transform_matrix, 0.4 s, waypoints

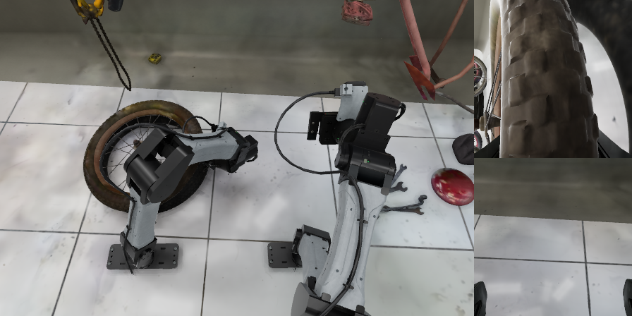R 268 -272 330, 85 1 -52, 1 -100 1, 98. L 319 103 102, 54 71 -45, -4 -52 -85, 42. Camera -140 -39 867, 48 0 -88, -1 -100 0
right matrix: 0.525 0.015 0.851 0.268 0.016 -1.000 0.008 -0.272 0.851 0.009 -0.525 0.330; gripper: 0.098
left matrix: 0.840 -0.038 0.541 0.319 -0.479 -0.519 0.707 0.103 0.254 -0.854 -0.455 0.102; gripper: 0.042

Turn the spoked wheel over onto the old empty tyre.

right matrix: 0.524 0.015 0.852 0.268 0.016 -1.000 0.008 -0.272 0.852 0.010 -0.524 0.330
left matrix: 0.838 -0.033 0.545 0.318 -0.498 -0.453 0.739 0.099 0.223 -0.891 -0.396 0.073; gripper: 0.041
